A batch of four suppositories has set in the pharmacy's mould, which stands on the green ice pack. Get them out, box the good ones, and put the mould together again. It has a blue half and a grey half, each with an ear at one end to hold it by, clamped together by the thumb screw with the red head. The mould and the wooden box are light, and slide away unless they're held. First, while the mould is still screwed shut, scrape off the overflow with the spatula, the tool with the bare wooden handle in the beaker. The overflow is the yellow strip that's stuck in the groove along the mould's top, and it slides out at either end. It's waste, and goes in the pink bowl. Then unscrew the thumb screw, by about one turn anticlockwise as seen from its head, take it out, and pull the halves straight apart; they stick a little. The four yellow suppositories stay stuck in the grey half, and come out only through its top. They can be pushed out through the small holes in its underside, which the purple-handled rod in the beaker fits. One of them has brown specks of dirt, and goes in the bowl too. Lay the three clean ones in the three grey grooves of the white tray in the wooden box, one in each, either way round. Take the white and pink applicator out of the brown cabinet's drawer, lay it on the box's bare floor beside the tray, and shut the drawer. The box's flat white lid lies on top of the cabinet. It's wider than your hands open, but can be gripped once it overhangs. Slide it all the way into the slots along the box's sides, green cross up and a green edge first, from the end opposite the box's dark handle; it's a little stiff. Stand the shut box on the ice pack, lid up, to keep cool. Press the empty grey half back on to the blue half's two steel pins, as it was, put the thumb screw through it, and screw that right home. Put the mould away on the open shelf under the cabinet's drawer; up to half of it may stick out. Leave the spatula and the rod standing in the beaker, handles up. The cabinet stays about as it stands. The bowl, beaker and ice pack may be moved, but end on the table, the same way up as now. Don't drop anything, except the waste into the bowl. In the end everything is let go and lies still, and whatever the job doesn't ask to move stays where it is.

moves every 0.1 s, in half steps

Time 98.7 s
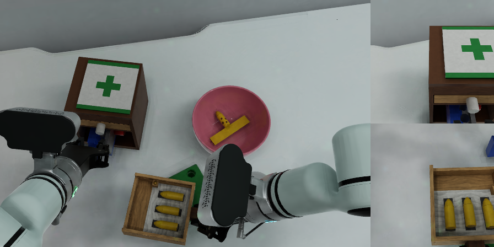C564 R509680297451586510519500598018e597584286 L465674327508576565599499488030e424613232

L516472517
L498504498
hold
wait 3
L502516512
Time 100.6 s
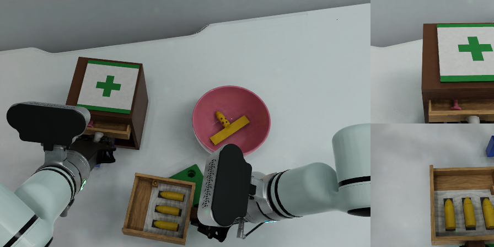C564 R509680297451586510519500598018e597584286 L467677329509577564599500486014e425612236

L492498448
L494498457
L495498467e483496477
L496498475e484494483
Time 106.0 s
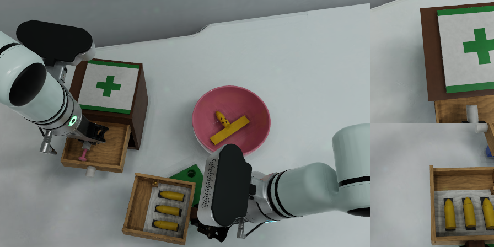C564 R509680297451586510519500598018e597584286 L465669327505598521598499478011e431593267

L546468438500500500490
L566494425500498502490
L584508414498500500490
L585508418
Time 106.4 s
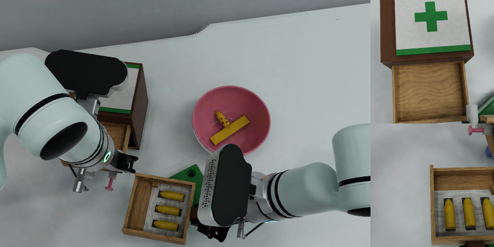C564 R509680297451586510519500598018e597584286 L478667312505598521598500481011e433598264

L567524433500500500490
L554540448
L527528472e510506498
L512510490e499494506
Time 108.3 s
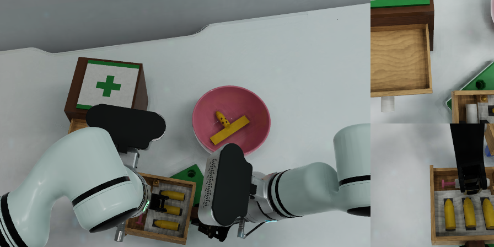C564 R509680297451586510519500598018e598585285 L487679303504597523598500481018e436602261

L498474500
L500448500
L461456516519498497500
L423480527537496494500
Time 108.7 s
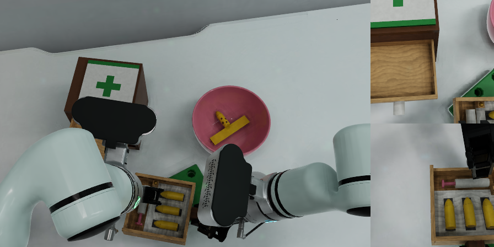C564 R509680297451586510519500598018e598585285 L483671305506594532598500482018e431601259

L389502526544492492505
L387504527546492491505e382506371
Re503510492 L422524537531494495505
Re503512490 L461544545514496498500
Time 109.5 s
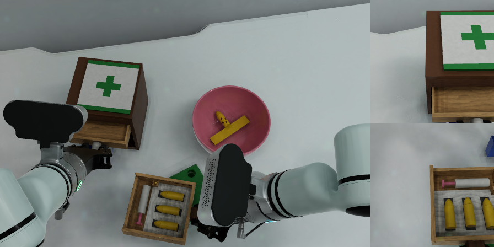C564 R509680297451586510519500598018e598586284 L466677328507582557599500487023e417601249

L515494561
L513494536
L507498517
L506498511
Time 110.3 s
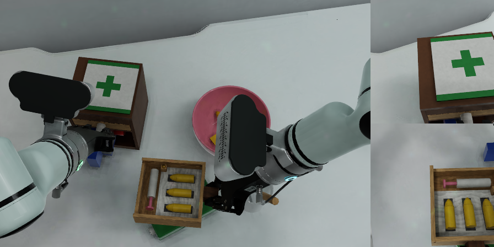C564 R515666302453588496509510599018e598568291 L467669331508582557597507475024e416595256

R538422554490480499490 L499436504507564546500
R533440549498472502490 L500432512510574552500
R529464537502468502490 L506442537514576555505
R521474534503468505490 L509456558518576555505
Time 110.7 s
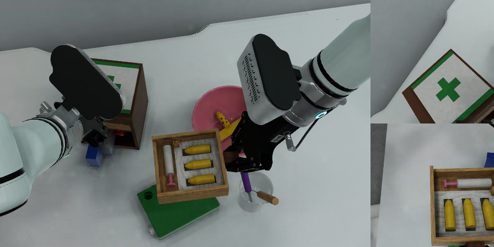C564 R522655311454587485487510599018e598564292 L468658335508581559561543433026e415580266

R517484523505466505490 L518474584521570552510
R515486522505466505490 L521486600523564548507
R515486522506466503490 L523492601523560548510
R515484524507466505490 L526496595523558548507
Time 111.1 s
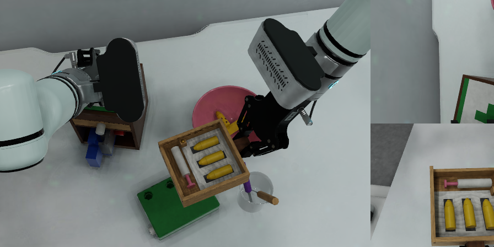C564 R525652315456587477460504592018e593566295 L471656354509574567505567426037e422572274

R515484522507466505490 L527504591516536529500
R517486523506468503490 L523512588509514509500
R506490515504482503490 L517510549e539520510
R499496506 L512504512e512514500
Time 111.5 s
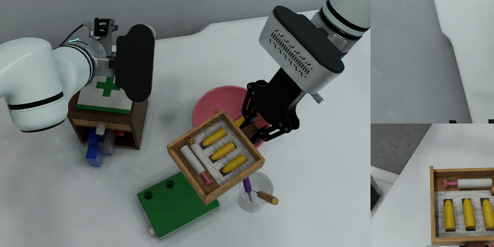C564 R528650319459587473445500583018e587566297 L474657368510570570490571430040e431573277

L507504497
hold
hold
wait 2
L500510498
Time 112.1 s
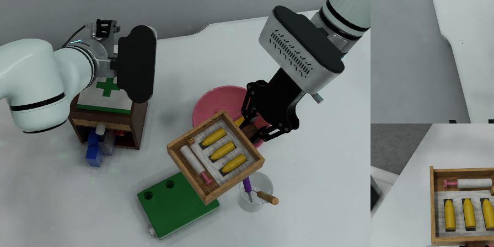C564 R528650319459587473445500583018e587566297 L474657368510571570491571430040e431574277

L500520498
L503516494
L501510492
L499504482
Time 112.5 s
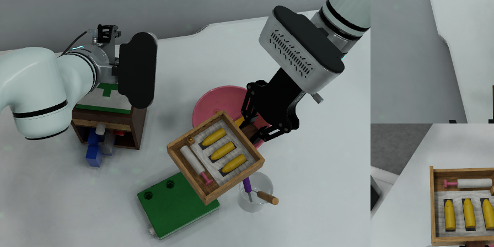C564 R528650319459587473445500583018e587566297 L474660367510570570491571430040e432576277

L494502471
L493500467
L491500466
L495502479
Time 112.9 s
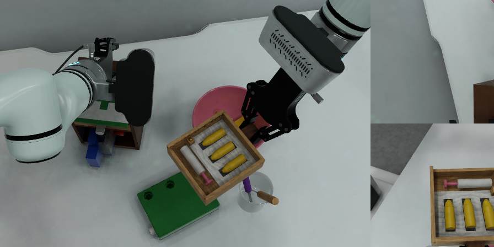C564 R528650319459587473445500583018e587566297 L474660360510571570491571430040e427576275

L497502493
L498492502
L498482500
L495482463517506496494
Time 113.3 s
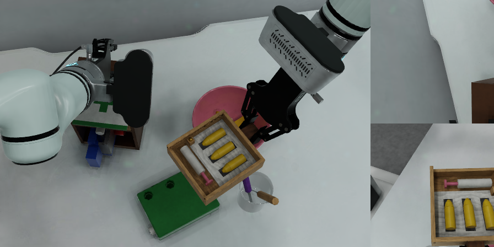C564 R528650319459587473445500583018e587566297 L474658359511569572491573432039e424578272

L491486424531510495494
L481506388535514493485
L477508383540514492489e427616329
L476524391542510490485e465620301
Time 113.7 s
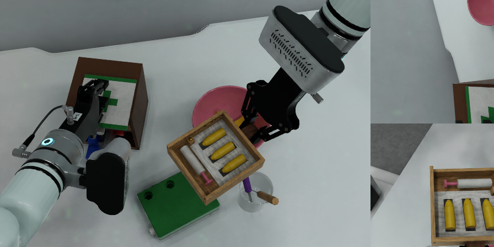C564 R528650319459587473445500583018e587566297 L471656341522545587490589456024e411595249

L482532404545508487490
L486546433550506487494e552584384
L494562446558506489500e601584449
L517550454543510494500e588562481
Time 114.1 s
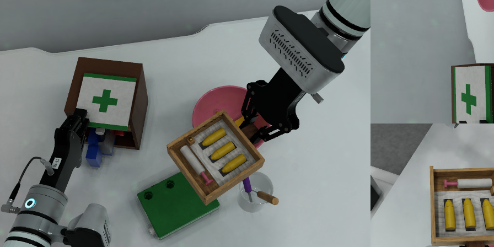C564 R528650319459587473445500583018e587566297 L464662333521516596498599484016e416609230

L544526460525518498500e558536493
L533508483506510501500
hold
hold
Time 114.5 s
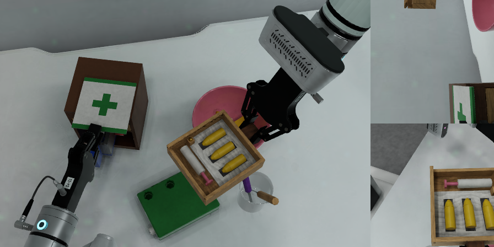C564 R528650319459587473445500583018e587566297 L469664330527510596498600490016e423613230

hold
L506502513
L512504528
L511502524500502500484
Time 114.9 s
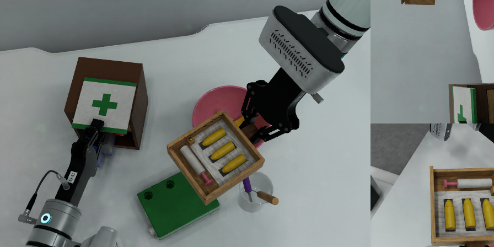C564 R528650319459587473445500583018e587566297 L470665332527510596498599490012e424613231

L507500509500502500484
L502500500500502502493
hold
L500504500
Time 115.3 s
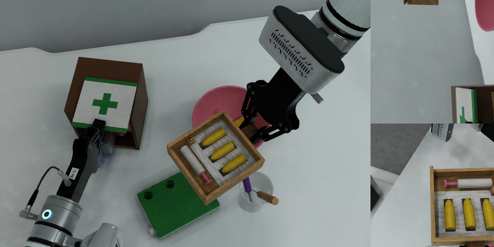C564 R528650319459587473445500583018e587566297 L470664333528510596498600491003e424613232

L500504500
L500496500
L500488498
L487470466500516498498e445476476
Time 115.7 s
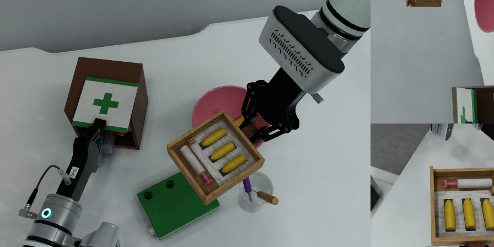C564 R528650319459587473445500583018e587566297 L471662332531510595498599490003e421611232

L473454435503534496498e411450472
L454452418506544501498
L457450411508548501498
L479452412508550501498
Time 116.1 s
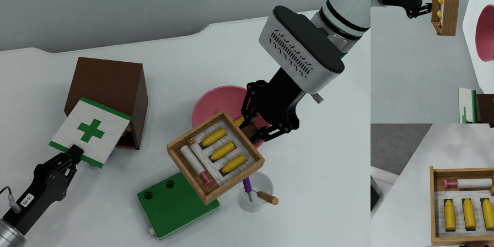C564 R528650319459587473445500583018e587566297 L464654315558507581498600492003e405600230

L497456415508550499498e469462507
L528466419509552497498e492488511
L548476422509550497498
L570478424507550495498
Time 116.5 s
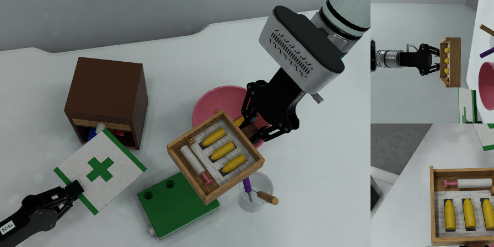C564 R528650319459587473445500583018e587566297 L470648299583503556498600497003e403596234

L579482421507552493498
L578486455505538495498
L576488489505524497498e523516520
L546488501503512496498e514512504
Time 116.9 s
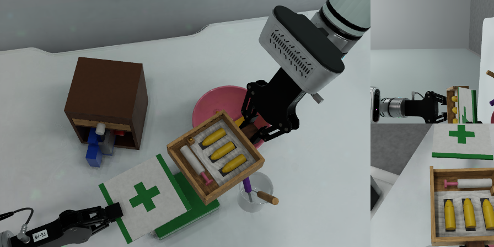C564 R528650319459587473445500583018e587566297 L484647292594500535500600500003e408598240

L514492500
L501498496
L503494496
L505494497
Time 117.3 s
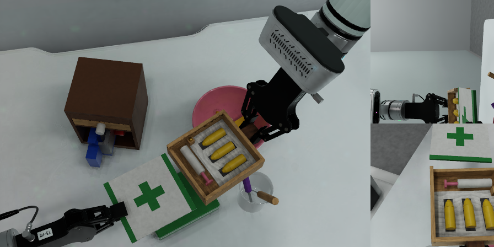C564 R528650319459587473445500583018e587566297 L485647292594500535500600500003e408599240

L502494498
L500496498
hold
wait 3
L509500507
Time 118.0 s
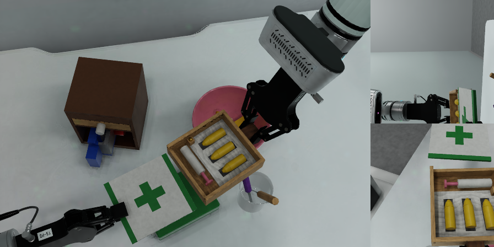C564 R528650319459587473445500583018e587566297 L485646291594499534501600500003e409599240

L520500515500498500498
L516500513
L505504507
L499508504e509514491
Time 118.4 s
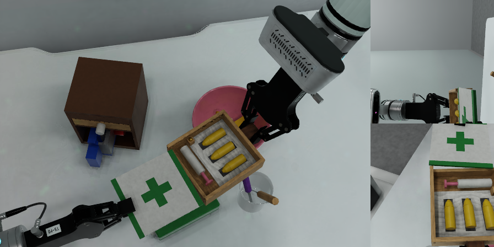C564 R528650319459587473445500583018e587566297 L488647293594499535501600500003e410600241

L501504506e509512493
L497504506
L497502508
L497500508498500500498
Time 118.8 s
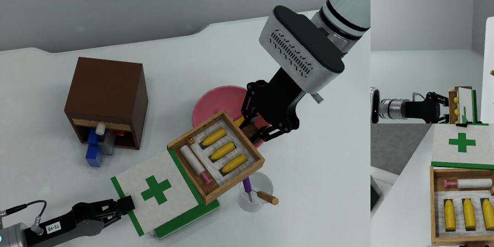C564 R528650319459587473445500583018e587566297 L487647294594499535501600500003e411601240

L503498509498498500498
L507498509
L509500507500494500498
L510502503502490500498
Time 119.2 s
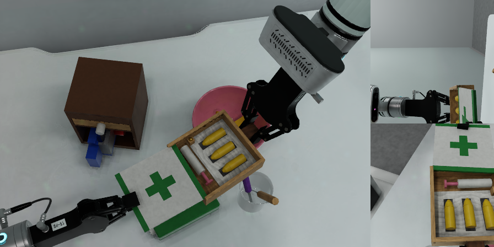C564 R528650319459587473445500583018e587566297 L489647295593499537501600500003e410601239

L508500499500490500498
hold
hold
hold
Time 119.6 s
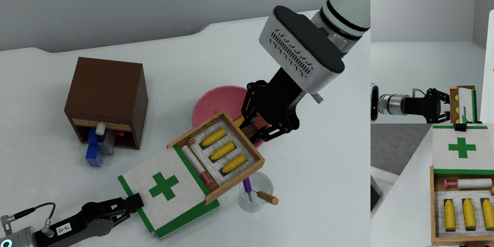C564 R528650319459587473445500583018e587566297 L490647295592499540501600500003e409601237

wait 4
L508500503502498500498
L515500506502496502498
L519500505500494500498
L517500505500494500498
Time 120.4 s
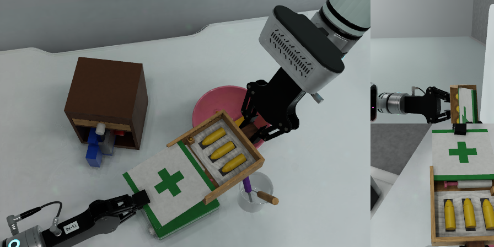C564 R528650319459587473445500583018e587566297 L493647296590499543500600501003e409602236

L526500512
L535498520
L541498524
L541498524
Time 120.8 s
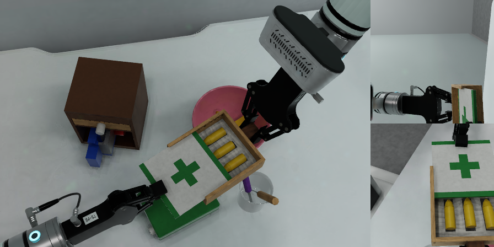C564 R528650319459587473445500583018e587566297 L499647300590499544500600501003e411603237

L541498524
L541500524
L526500514500502500514
L512500504500502500510
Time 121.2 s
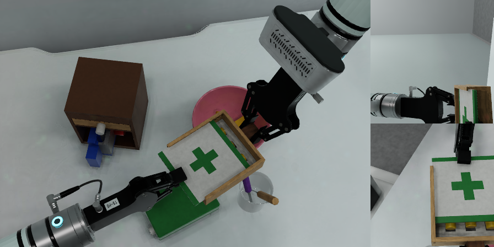C564 R528650319459587473445500583018e587566297 L505646304590499544500600501008e414604240

L502500500500500500508
hold
hold
hold
L486502488
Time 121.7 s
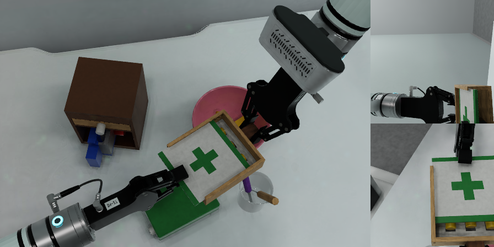C564 R528650319459587473445500583018e587566297 L504646304590499544501600501012e414604240

L471502477
L473504480
L491492491
L502478498
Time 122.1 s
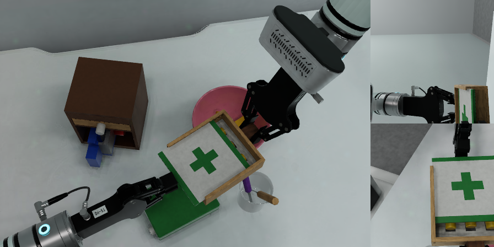C564 R528650319459587473445500583018e587566297 L501645301590499544501600501012e411603238

L509484505
L508496511
L513500510
L515498510
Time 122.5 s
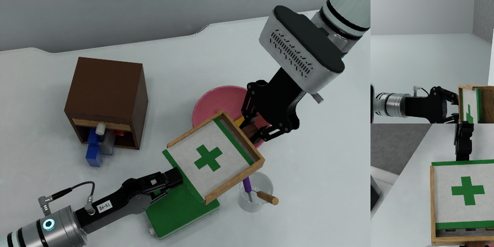C564 R528650319459587473445500583018e587566297 L503644302590499544500600501012e411602239

L515498510
L515498508
L511498508
L505498505
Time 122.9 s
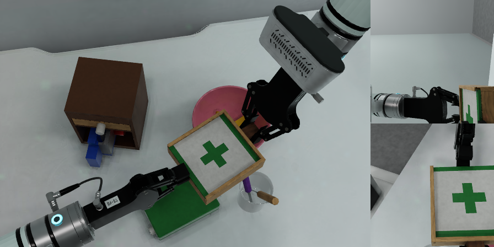C564 R528650319459587473445500583018e587566297 L505644304590500544500600501012e412603240

L504496503
L502496502
L502496502
L502496502
L502496502
L502496500
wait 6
L493498495
L483498489
L473496480
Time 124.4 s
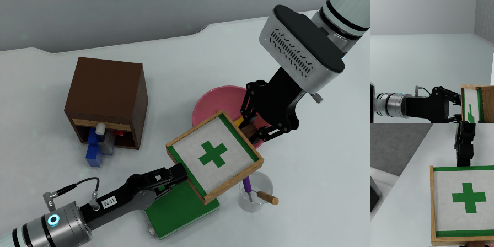C564 R527650319458587472445500583018e588566297 L504643303590498544501600501012e411602239

L463500474
R497516493500516498490 L456492467500500502518
R488530484500530500490 L453484465499500504518
R489538478500534500490 L469490475497502504512
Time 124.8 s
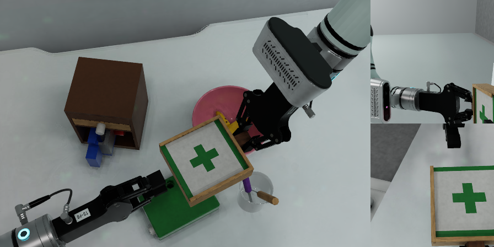C564 R525654316455587478457501590018e593567294 L496639298590498545501600501029e405598235

R493540481500536500490 L486504488
R489536478502536500490 L497508493
R491538478502538498490 L499508494
R489536478502536500490 L499506494
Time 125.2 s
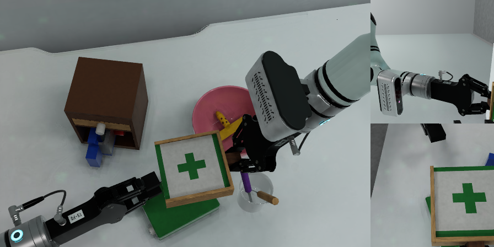C564 R522661312451587491484501599018e601568289 L495640298590499544501600501029e404597235

R489536480502534500490 L501506494
R489536480502534500490 L499504496
R487534478502534500490e507506493 L498504498
R487534478502534500490e503518492
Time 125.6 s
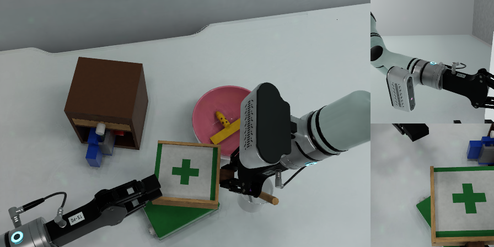C564 R520669308451587505513501599018e603570287 L495640297590500544500600500029e404597235

R482534475504532503490
R480534473504530503490
R480536471502532500490
R480534475502534500490
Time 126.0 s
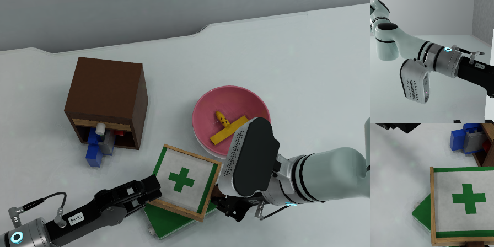C564 R517677303454587519538500593018e604584280 L495640297590500544500600500029e404597235

R478532474502534502490
R480534475500536502490
R480534475500538502490
R483544479500530502490
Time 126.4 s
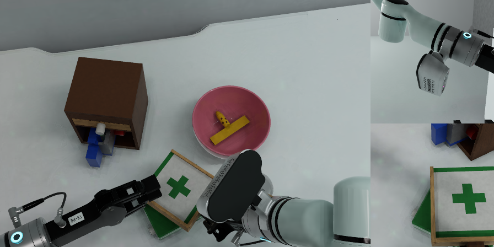C564 R513684299460587530560500580018e599603267 L495640297590500544500600500029e404597235

R485554481500522502490
R497544491500512500490
R497524495
R498508502502500500515
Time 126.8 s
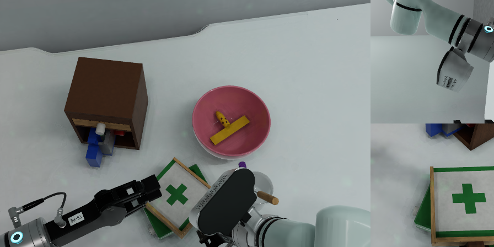C564 R512691298462586533566500575018e595609260 L495640297590500544500600500029e404597235

R500504500500500500515
R502502498500500500513
R504502503
R504502503
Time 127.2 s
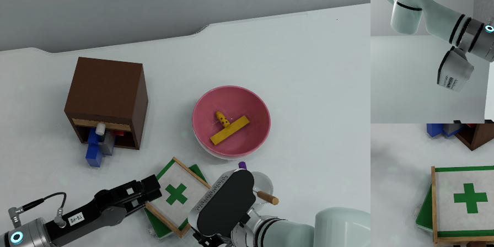C564 R512691297462586533566501575031e595609260 L495640297590500544500600500030e404597235

hold
R504502501
R511482494
R516466488
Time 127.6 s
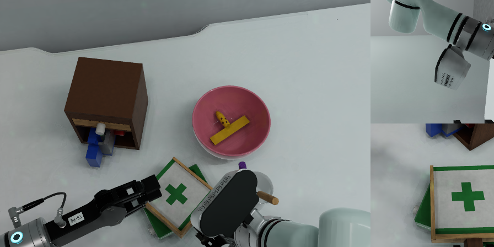C564 R513689296462586533566500575031e597609260 L495640297590500544500600500030e404597235

R514464486
R509480493
R509482495
R509480495
